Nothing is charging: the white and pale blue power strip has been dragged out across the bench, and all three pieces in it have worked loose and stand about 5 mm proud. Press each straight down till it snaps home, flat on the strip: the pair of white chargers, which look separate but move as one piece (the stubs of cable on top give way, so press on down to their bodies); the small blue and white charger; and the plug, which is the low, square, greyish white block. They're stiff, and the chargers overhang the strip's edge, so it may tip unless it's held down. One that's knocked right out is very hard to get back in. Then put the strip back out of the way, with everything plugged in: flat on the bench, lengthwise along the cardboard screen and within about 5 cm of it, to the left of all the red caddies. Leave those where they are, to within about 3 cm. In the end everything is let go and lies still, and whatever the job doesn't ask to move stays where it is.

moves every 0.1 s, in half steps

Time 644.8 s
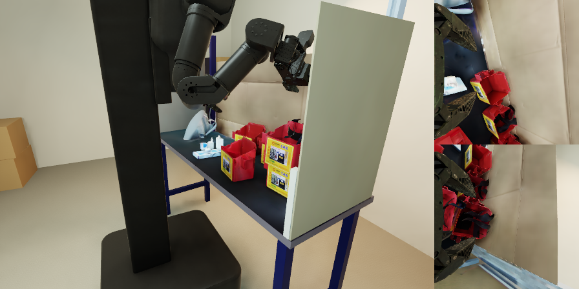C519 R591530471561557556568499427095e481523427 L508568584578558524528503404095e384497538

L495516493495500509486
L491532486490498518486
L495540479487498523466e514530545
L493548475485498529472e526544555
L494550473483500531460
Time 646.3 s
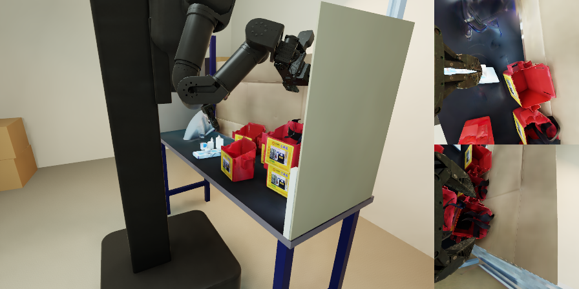C519 R591530471561557556568499427095e481523427 L500593573539592506533492406000e404517551

L499512499497498506500
L500512497497498506500
L498510496497500506500e512508519
L503504497e505504521
L498502509
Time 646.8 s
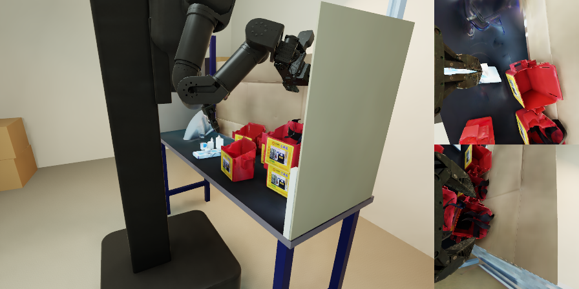C519 R591530471561557556568499427095e481523427 L500595572535593504534492406000e407519553

hold
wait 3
L501506501
L504514501499498501500
L503518500
L506516500e497498530
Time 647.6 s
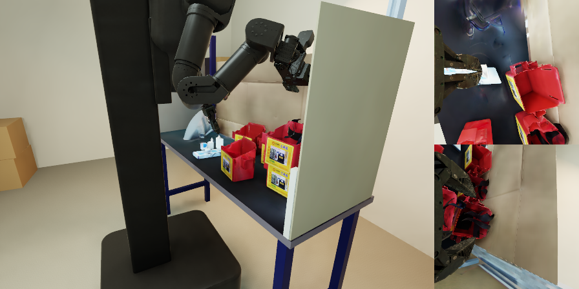C519 R591530471561557556568499427095e481523427 L500597572535594505535491407000e407520554

L506516497e494494540
L500518503
L500516497
L501516496
L501516496e496494526
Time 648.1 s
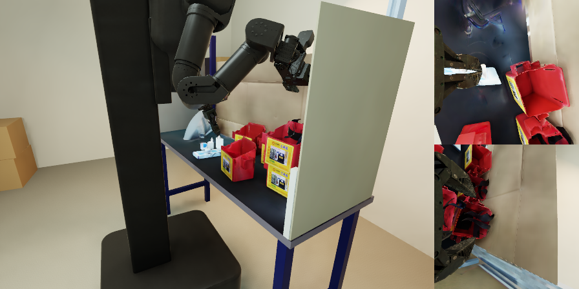C519 R591530471561557556568499427095e481523427 L501601573535594505535492407000e407519560

L501514496e494494530
L497512500
L496512496
L495514493
L494514495
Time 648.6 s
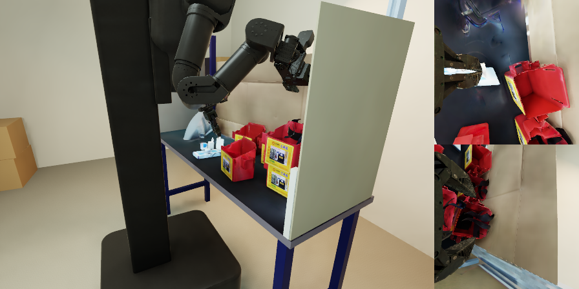C519 R591530471561557556568499427095e481523427 L502602574536593505535492407000e406518564

L491516492e498496514
L488518492e498496517
L485522492
L500500500500500500500
L500500500
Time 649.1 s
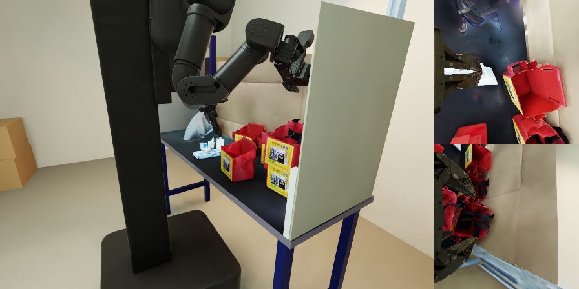C519 R591530471561557556568499427095e481523427 L504603574537593506535491407000e406517566

hold
hold
L478482491
L458462484
L442474477
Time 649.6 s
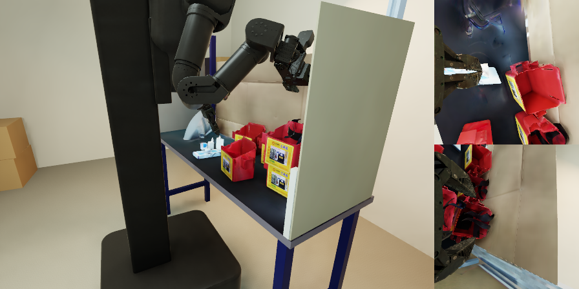C519 R591530471561557556568499427095e481523427 L499598572537593506535492407000e401514564

L435496476
L435506476
L447504479
L468502485
L481512488
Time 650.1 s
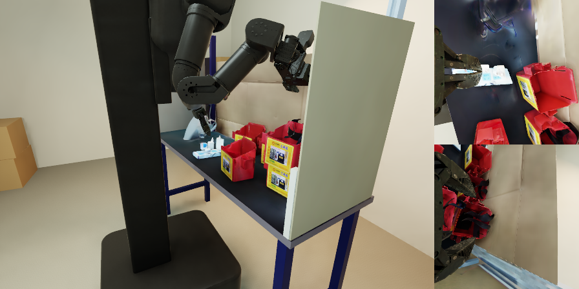C519 R591530471561557556568499427095e481523427 L487599569537593506535492407000e391506563

L487518491
L482520490
L487516491
L490514493
L490514493
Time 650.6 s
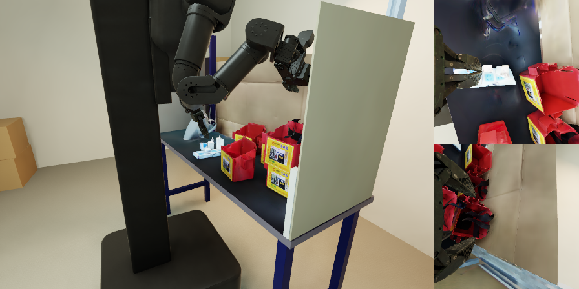C519 R591530471561557556568499427095e481523427 L485603568537593506535492407000e389504563

L490514493
L490512491
L493508493
L497504494
hold
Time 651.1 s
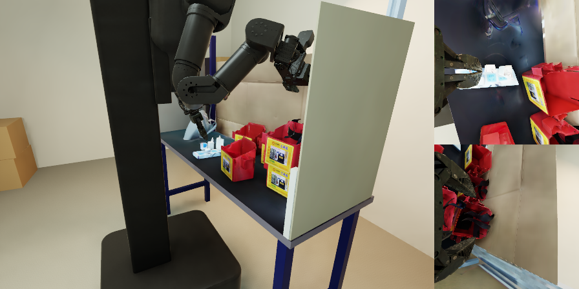C519 R591530471561557556568499427095e481523427 L483605567537593506535492407000e389504563

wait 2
L494504492497500506500
L489508488496500510500
L495504493498500509500
L494504495498500509500
L493506493496500513500
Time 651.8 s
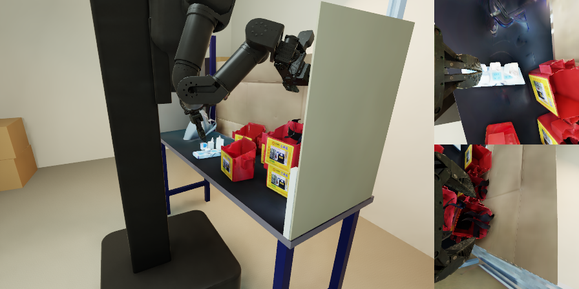C519 R591530471561557556568499427095e481523427 L480607564528596502535492407000e392507562

L497504494498500509500
L506502503498500509500
L500506503495500514500
L507508507499498507500
L506512505
